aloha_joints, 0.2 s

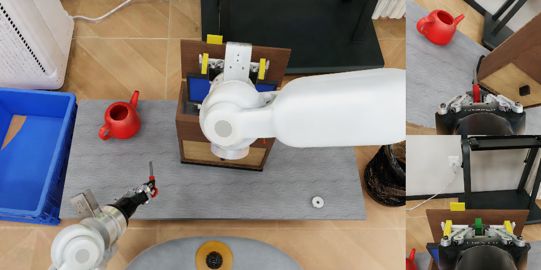R joints 56 69 -87 114 151 17 73, 562 -41 594, 79 -10 -61, -12 -99 1, 12. L joints 93 -49 -23 -130 -87 23 -36, 378 163 322, 67 -31 -67, 17 -82 55, 14. Camera 84 27 1233, 43 0 -90, 0 -100 0
[1.632, -0.861, -0.399, -2.270, -1.519, 0.403, -0.636, 0.13, 0.977, 1.198, -1.525, 1.993, 2.633, 0.292, 1.278, 0.12]

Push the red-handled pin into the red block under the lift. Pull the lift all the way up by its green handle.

[1.623, -0.878, -0.407, -2.287, -1.575, 0.409, -0.583, 0.00, 1.011, 1.185, -1.498, 1.989, 2.662, 0.257, 1.289, 0.00]
